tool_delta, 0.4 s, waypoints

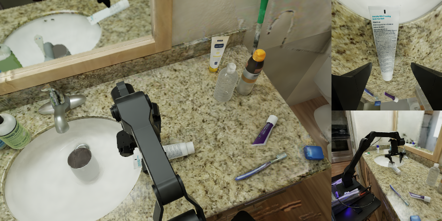R -20 683 302, 29 95 12, -15 -8 99, 74. Camera 758, 0 85 52, 100 1 0

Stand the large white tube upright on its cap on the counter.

R494493507502495496499
